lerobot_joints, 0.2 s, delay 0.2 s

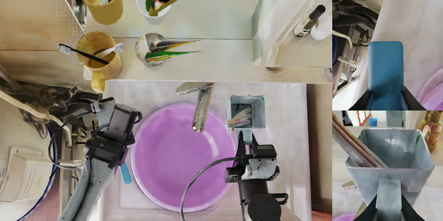R joints 20 64 58 -10 16 4, 373 -164 330, 96 6 -26, 6 -100 0, 17. L joints -19 110 83 -46 -16 -34, 417 158 81, 35 18 -92, 32 -95 -6, 25. Camera 290 -2 1139, 17 1 -99, 1 -100 -1
{"right_j1.pos": 19.8, "right_j2.pos": 63.9, "right_j3.pos": 58.4, "right_j4.pos": -10.1, "right_j5.pos": 15.7, "right_j6.pos": 4.5, "right_grip.pos": 18, "left_j1.pos": -18.7, "left_j2.pos": 110.2, "left_j3.pos": 83.1, "left_j4.pos": -46.1, "left_j5.pos": -16.0, "left_j6.pos": -34.2, "left_grip.pos": 26}

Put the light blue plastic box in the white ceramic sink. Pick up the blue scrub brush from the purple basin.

{"right_j1.pos": 14.5, "right_j2.pos": 61.2, "right_j3.pos": 44.1, "right_j4.pos": 1.5, "right_j5.pos": 9.3, "right_j6.pos": 1.8, "right_grip.pos": 0, "left_j1.pos": -17.9, "left_j2.pos": 110.6, "left_j3.pos": 86.0, "left_j4.pos": -50.4, "left_j5.pos": -14.8, "left_j6.pos": -46.0, "left_grip.pos": 0}
